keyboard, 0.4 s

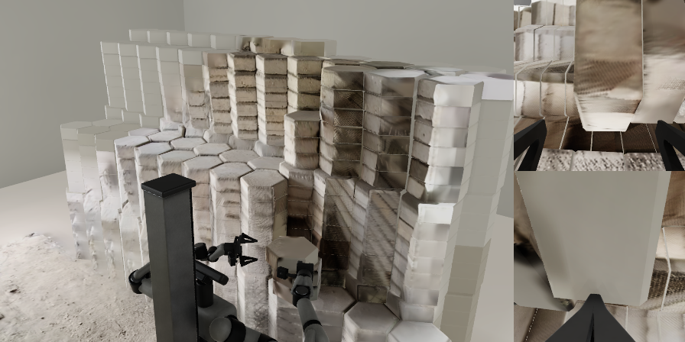R 202 1043 1696, 16 17 97, 7 -98 16, 0. L -8 1035 1822, 99 -1 -11, 1 100 0, 90. Base. Camera 1740, 0 34 94, 100 0 0

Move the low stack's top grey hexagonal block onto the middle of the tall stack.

R> a22 e4 L> x1 B 0 -1 0.1
